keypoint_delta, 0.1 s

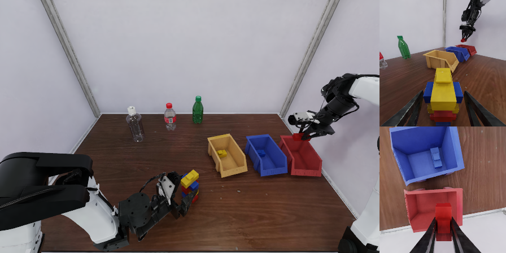R 463 440 478, -25 96 13, 10 -10 99, 25. L -8 486 286, 72 7 69, 69 0 -72, 71. Camera 575, 0 63 77, 100 0 0

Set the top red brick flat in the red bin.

R506507507494496518487502468 L500500500503500497497500503
